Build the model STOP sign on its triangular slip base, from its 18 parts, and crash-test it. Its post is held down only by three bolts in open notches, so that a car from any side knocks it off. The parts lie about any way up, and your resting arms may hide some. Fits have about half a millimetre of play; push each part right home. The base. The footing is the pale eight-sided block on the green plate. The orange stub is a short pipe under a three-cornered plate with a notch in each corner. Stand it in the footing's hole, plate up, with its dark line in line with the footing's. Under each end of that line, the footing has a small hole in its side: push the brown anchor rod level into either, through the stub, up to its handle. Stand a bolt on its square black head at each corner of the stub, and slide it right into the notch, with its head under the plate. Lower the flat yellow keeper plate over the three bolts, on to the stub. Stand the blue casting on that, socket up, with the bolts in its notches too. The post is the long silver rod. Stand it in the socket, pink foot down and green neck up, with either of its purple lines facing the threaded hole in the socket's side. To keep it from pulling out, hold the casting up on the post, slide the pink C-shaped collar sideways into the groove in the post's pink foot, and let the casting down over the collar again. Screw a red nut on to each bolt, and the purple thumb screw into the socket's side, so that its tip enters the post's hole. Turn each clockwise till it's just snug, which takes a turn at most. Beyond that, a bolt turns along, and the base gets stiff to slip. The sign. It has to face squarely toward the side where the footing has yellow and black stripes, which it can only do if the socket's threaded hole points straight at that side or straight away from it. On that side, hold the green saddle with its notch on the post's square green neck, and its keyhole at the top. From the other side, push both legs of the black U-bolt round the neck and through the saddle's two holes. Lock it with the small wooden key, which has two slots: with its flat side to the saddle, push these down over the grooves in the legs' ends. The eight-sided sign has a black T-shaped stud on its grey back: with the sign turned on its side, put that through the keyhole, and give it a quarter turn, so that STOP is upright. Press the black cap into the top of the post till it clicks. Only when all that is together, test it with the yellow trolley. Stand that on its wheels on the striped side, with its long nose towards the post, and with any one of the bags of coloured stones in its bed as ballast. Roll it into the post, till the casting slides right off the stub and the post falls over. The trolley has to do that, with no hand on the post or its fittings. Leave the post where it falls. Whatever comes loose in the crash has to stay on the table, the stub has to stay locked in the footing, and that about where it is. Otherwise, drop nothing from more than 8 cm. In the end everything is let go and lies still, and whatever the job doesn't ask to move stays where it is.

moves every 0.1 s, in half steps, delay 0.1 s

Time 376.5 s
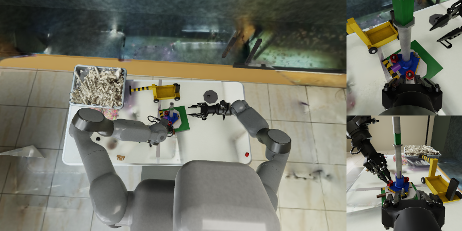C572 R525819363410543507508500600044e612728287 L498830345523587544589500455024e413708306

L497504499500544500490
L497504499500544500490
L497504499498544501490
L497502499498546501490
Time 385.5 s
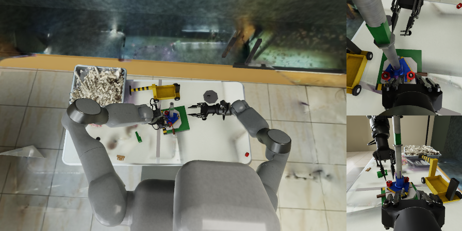C572 R525819363410543507508500600044e612728287 L498828345546588512527499404031e414694310

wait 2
L503504496
L504510495
L504514495
L502516499
L501512502
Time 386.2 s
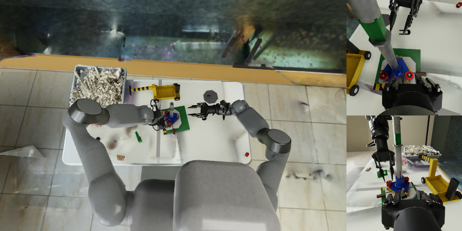C572 R525819363410543507508500600044e612728287 L499830344547588512527499404031e415695310

L499510503
L501504502502502499469
L501502502502502499469
L500502500500500500477
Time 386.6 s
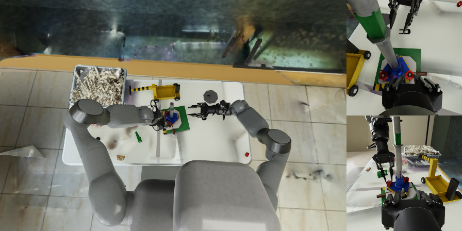C572 R525819363410543507508500600044e612728287 L499831345547588512527499404024e415696310

L500502500500500500477
L500502500500500500477
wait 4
L498502501500490500490
L499502503500480500490
L499502503500476500490
L498502501500476500490
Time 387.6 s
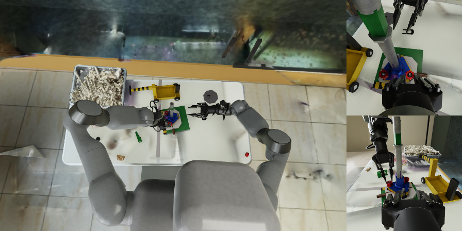C572 R525819363410543507508500600044e612728287 L499831345546587516535499406024e414697310

L496502502501476502490
L496502502501476502490
L496502502500476500490
L495502503500476500490
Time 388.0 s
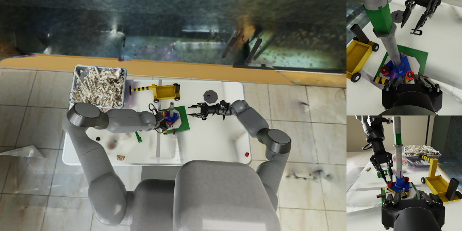C572 R525819363410543507508500600044e612728287 L499831345542587524551499414024e412699308

L495502503501486502490
L496502502
L495502503
L495502503
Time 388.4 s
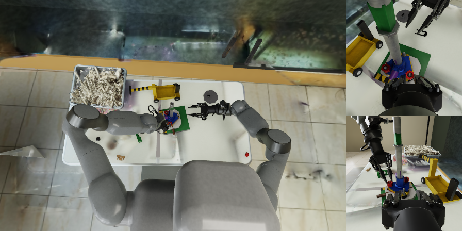C572 R525819363410543507508500600044e612728287 L499831345540587527558499418024e411701307

L495502503
L495502503
L495502503
L495502503
L495502503500500500514
L495502503500500500508
L496502502500500500506
hold
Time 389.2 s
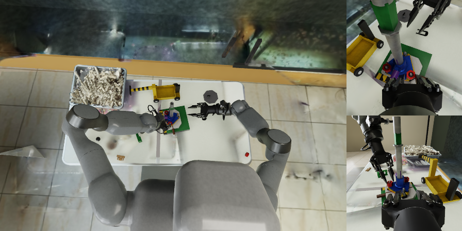C572 R525819363410543507508500600044e612728287 L498831346540587528558499419032e411701307

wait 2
L502490499
L500482500
L500478500
L502480499
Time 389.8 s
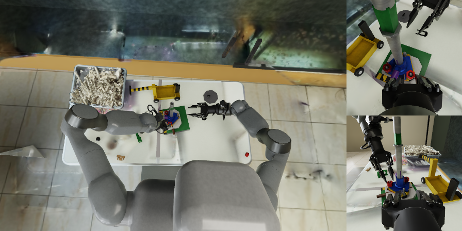C572 R525819363410543507508500600044e612728287 L498829346540588527558499418032e410700307

L503488501
L502494504
L501496502
L501496502
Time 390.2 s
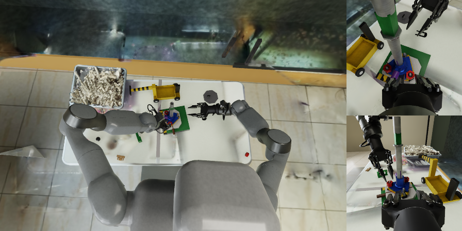C572 R525819363410543507508500600044e612728287 L498828345540588527558499418032e410699307

L501496502
L503496501
L503496501
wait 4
R543512469499512476500 L491478491504498498505
R588526439499522454500 L481456481505494497505
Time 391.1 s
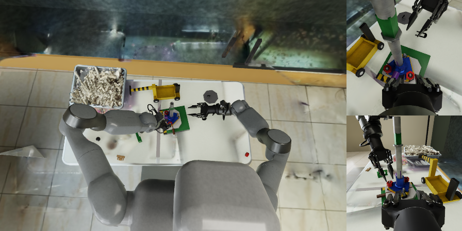C572 R526820363412546509510500600044e615726286 L498827346540587528558499419032e408699306

R620518413498522445500 L486464464515484485505
R620516413498524445500 L499480454526474476500
R610512416498524445500 L499498433525470474500
R606516414497524445500 L504498433525468474500
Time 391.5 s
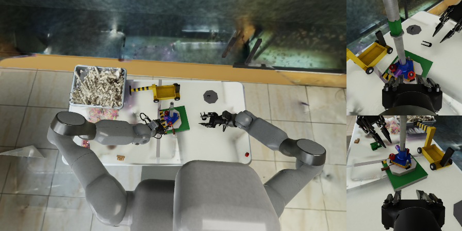C572 R548827349440577522526494596044e634711273 L495819342544576548570504429037e400701298

R603514415498524447500 L502498438526468473500
R600518415498522447500e520466474 L500500435526468473500
R598520416497522445496e508480494 L499502442524472476500
R596520416497522445500 L504504446520476478500
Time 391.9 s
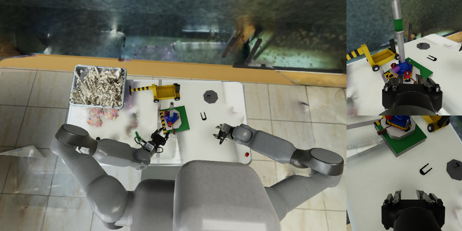C572 R572832333481594528539482590044e640703267 L494817332542554573586503448037e398715290

R592522417496522448495 L501504468515484485500
R596522419494520445500e416444647 L500508478507490492500
R600518433496518439500e402482634 L499502494503494496500e493522474
R598520432497516441500 L503502494e489514474
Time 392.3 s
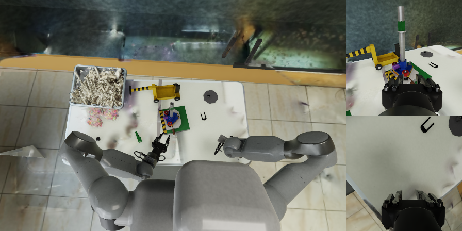C572 R594836316524594524548467582040e632697282 L494817326538543582591499458037e400726286

R592528425494516445500
R594534416492520446500e415578553 L504500498
R566538450496512466500e426552545
R543542487499502485500
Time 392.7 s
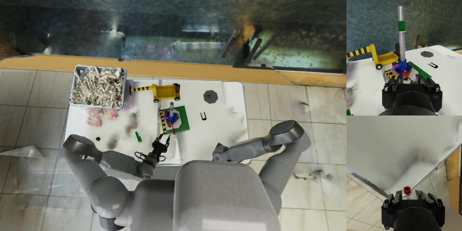C572 R614840301560578515544452576040e617706295 L494817326538543582591499459037e399727283

R530528501499500494500 Le492506484
R520518499e465500525 Le491506482
R508508498e467494524
R505498509
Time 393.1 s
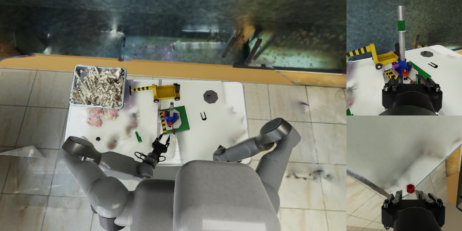C572 R619846300564576513543451576040e610710299 L494817326538543582591499459037e398728282

R501498506
hold
hold
hold
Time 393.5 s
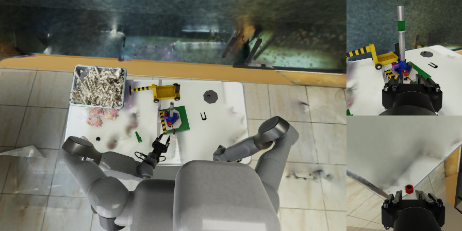C572 R619846300564576514542451576040e609709300 L494817326538543582591499459037e398728282

hold
R505504502
R509508504
R508508503e465494523
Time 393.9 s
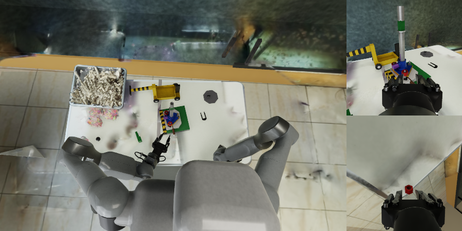C572 R619846301564576514542451576040e608709301 L494817326538543582591499458037e398728281

R509508500e452492529
R508504512
R507504510
R508506503e468500517
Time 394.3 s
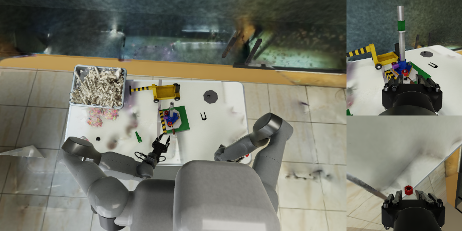C572 R621848301564576514542451576040e603708304 L494817326538543582591499458037e398728281

R506508499e460500518
R505504506
R503504505
R504504500e474502511
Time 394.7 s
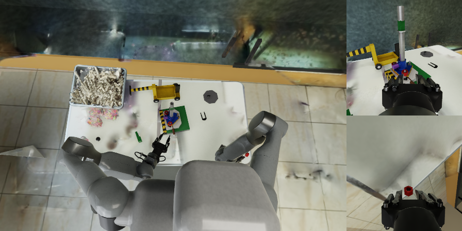C572 R622849302564576514542451576040e598707306 L494817326538543582591499458037e398728281

R504504498e471502513
R503502505
R503502505
hold
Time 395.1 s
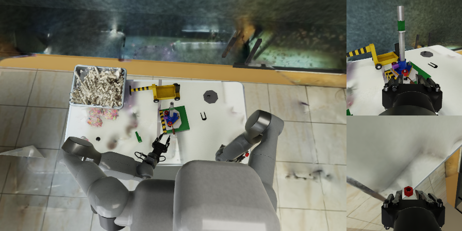C572 R623850302564576514542451576040e595707308 L494817326538543582591499458037e398728281

Re485504506
R501502497501500497460e485504506
R499500503501500497460
R498502496500500500471
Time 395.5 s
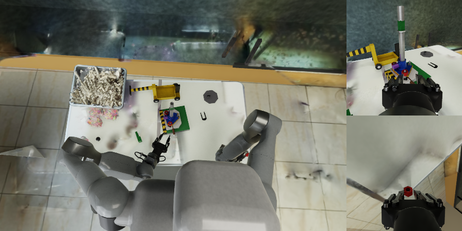C572 R623849302565575514541450576027e593707308 L494817326538543582591499458037e398728281

R498502496498500501476
R498502496500500500476
R500500500500500500476
hold
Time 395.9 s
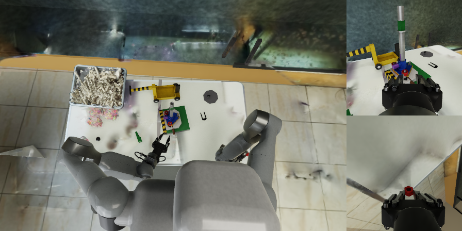C572 R623849302565575514541450576025e593707308 L494817326538543582591499458037e398728281

hold
R500498500
R500496500
hold
hold
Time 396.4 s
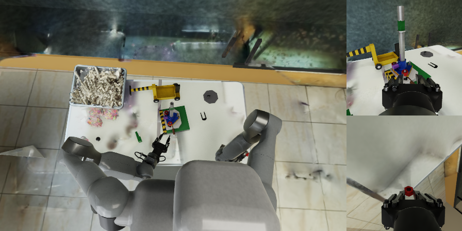C572 R623849302565575514541450576025e593707309 L494817326538543582591499458037e398728281

R500498500500500500514
R500498500500500500513
R500498500500500500511
hold
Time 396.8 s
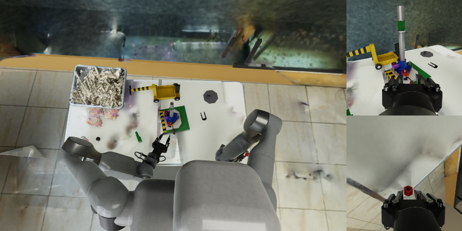C572 R623849302564575514541450576034e593707309 L494817326538543582591499458037e398728281

hold
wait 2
R485482497
R469462493
R456454493
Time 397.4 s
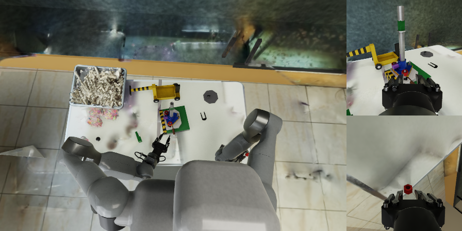C572 R622847301565575514541450576036e593705309 L494817326538543582591499458037e398728281

R453454495
R470472498
R486492503
hold
